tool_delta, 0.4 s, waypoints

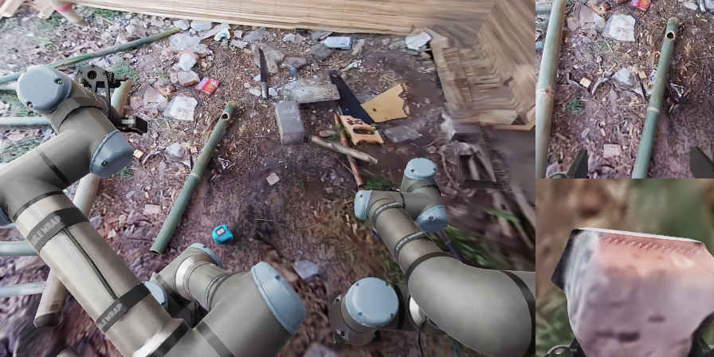R 461 990 468, 14 98 -13, 52 4 86, 79. L -358 601 560, -3 86 51, 100 3 0, 87. Camera 1070, 1 82 57, 100 -1 0

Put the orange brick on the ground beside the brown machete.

R501500505500500500459
